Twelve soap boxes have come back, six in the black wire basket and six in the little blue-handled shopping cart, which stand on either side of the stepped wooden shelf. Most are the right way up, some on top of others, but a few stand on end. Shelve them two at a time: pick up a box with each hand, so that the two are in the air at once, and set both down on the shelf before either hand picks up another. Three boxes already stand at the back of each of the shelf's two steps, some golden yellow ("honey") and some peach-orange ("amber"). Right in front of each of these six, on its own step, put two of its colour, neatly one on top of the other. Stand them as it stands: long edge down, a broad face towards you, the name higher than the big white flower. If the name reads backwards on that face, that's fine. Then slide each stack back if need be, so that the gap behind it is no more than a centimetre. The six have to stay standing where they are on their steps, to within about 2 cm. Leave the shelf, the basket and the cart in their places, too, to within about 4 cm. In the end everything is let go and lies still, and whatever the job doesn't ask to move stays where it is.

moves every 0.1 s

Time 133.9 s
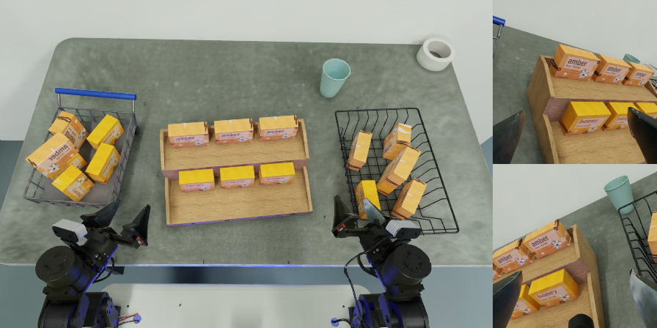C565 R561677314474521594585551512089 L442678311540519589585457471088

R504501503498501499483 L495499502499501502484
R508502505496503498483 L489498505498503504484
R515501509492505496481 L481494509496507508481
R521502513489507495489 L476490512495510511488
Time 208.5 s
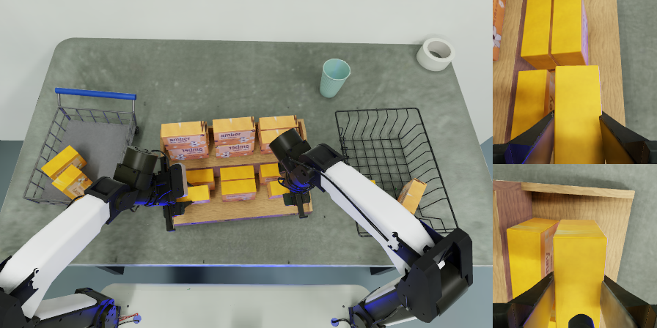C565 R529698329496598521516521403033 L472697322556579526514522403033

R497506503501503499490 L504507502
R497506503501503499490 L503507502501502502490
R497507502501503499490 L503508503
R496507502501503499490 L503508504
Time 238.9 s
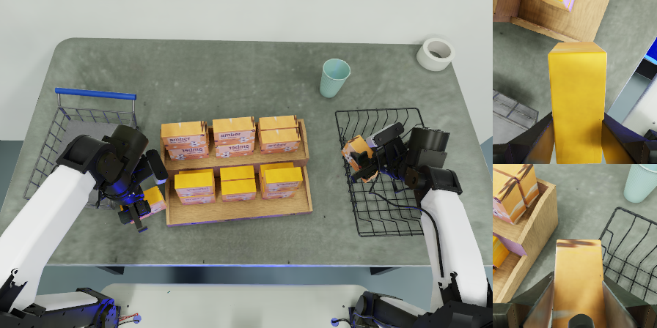C565 R569680346466570562585494553033 L445682309498600503545503411033

R474492502499483500490 L532502493502504500490
R475492501499484500490 L528502494501503500490
R475493500499484501490 L529502499501503500490
R474493500499482501490 L534502501502504500490
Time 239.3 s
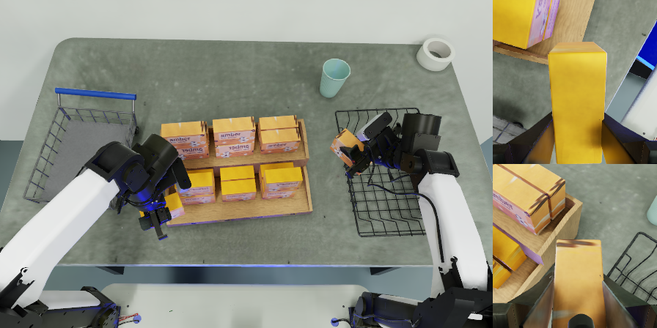C565 R561676348456571555573493568033 L456683307498600504539504408033

R476493500499484501490 L530502501502504500490
R475493499499484501490 L530502503502503500490
R473493500499482500490 L534502505502504500490
R476494499499484501490 L530503505501503500490
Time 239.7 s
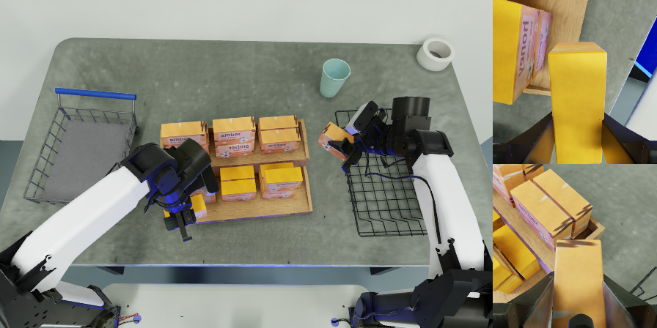C565 R553672351447571546559492580033 L468684307498600505534505406033

R476495499498484501490 L529502506501503500490
R473495500498482501490 L533502508501504500490
R475496498498484501490 L529503506501504500490
R475498497498484501490 L529503508501504500490
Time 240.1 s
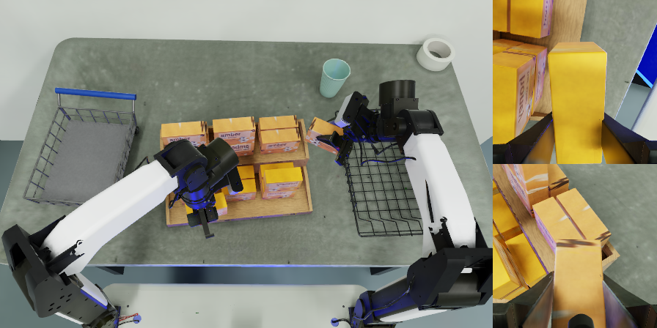C565 R545670353440572536543491590034 L480684310498600505529506404033

R473498499498483501490 L532502511502505500490
R476499498498484502490 L528503510501505500490
R475500498498483502490 L526504513501505501490
R473499500498482501490 L527503518501506501490
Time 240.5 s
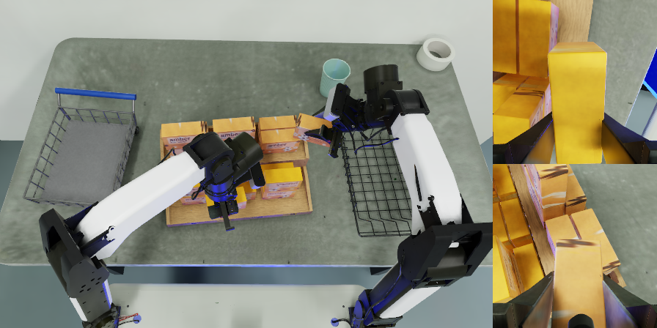C565 R537669356435572525525490596034 L491685315499600507523507403033

R475500497498485502490 L522504515501506501490
R477501496497485502490 L513504516501506501490
R477501498497485501490 L509503518501506501490
R477502497497485501490 L507504519501505501490
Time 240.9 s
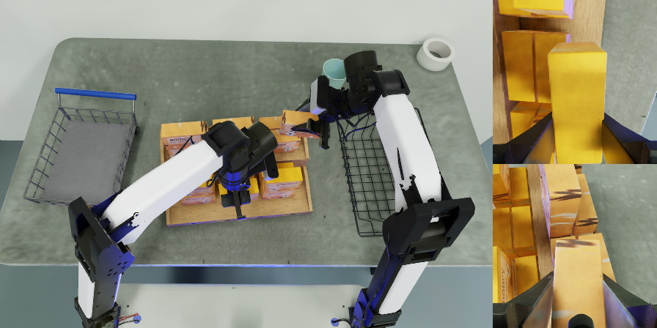C565 R529669358433573513508489599034 L497686321499600508517508402033

R485502493496490502490 L504503512500503501490
R488501493496492502490 L501503509500503501490
R488500495496493502490 L500503510500503501490
R487501494496492502490 L500503511
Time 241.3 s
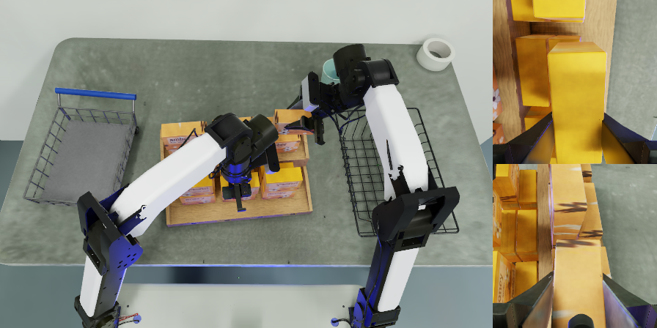C565 R525669359432573507499489599034 L497686325498600508514508401033

R489502493496493502490 L501503509500502501490
R490502493496494502490 L501503507500503501490
R490501494496494502490 L500503508
R489501494496494503490 L499503509
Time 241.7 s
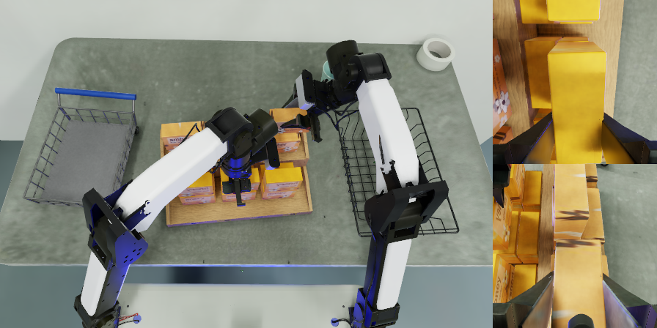C565 R523669360432574503493489599034 L497686328498600508512508401033

R491501493496495503490 L500503507500502500490
R494501493496496502490 L500503504
R496501493496498502490 L501503502
R496502492496498502490 L502503501
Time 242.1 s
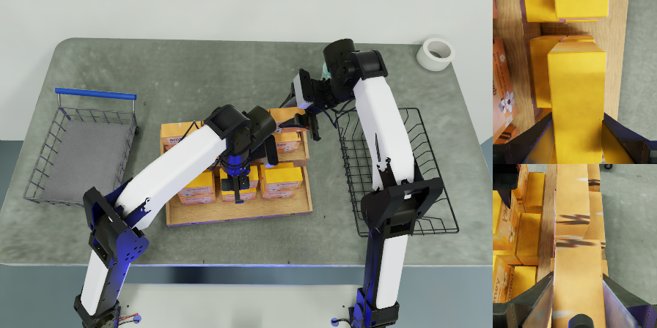C565 R522669360432573501490489599034 L496686329498600508511508401033

R496502493496498502490 L502503501
R496500493497499502490 L502503501
R497500495497499502490 L502502501
R498500496
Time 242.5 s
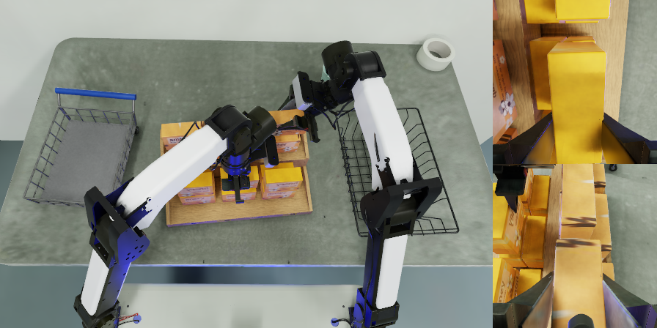C565 R521669358431572499489491599034 L497687330498600508511508401033

R499499498
hold
hold
R498504499 L500502498501500500490
R497508497 L499505498503500499490
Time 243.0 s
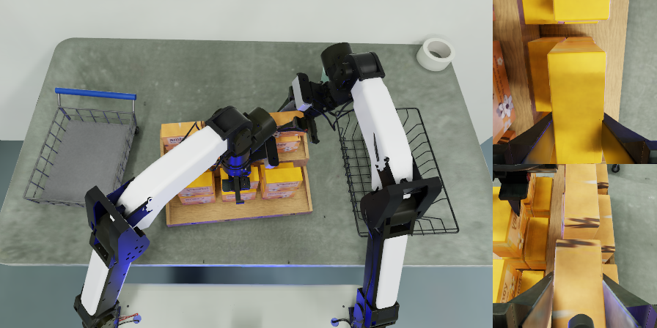C565 R520671357431572497489493599034 L497689329498600508510508401033

R496508498 L499506498503500499490
R497506500 L500503500504500498490
R498505501 L500503501503500499490
R499504501 L500502501
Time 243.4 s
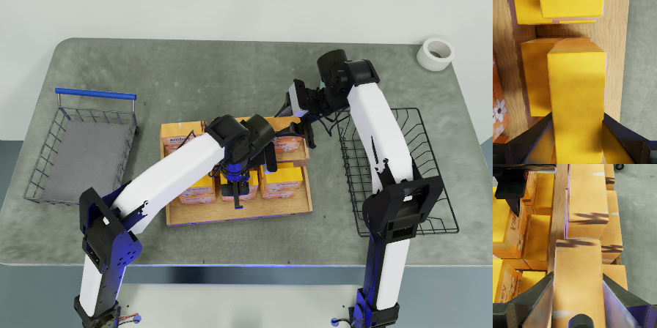C565 R519674357431572497489493599034 L497691328499599510510510401033

R499501501 L499501501
R499501501 L499500500
R500501501501501500514 L499499500502500500514
R500500501501501500512 L499499501501500500513
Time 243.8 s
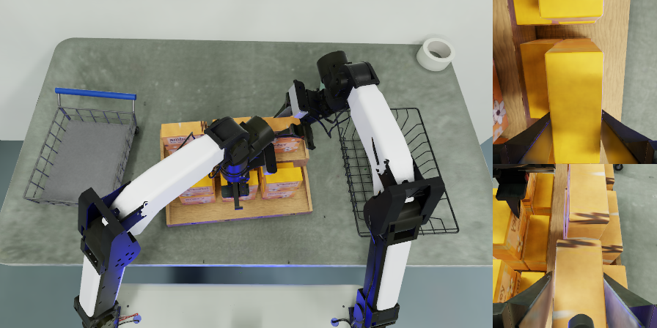C565 R519674357430571498489492599040 L497692328500599511510511401040

R500500501500501500509 L499499501501500500509
hold
hold
hold
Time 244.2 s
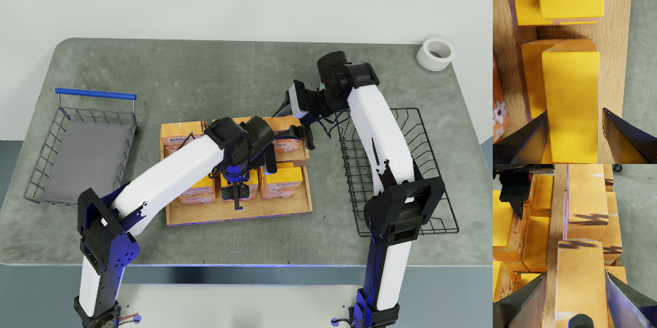C565 R519674357430571498489492599045 L497692329500599511510511401045

R501494501 L499491500
R501487501 L499483501
R506482494 L485480498
R511482486 L471483494
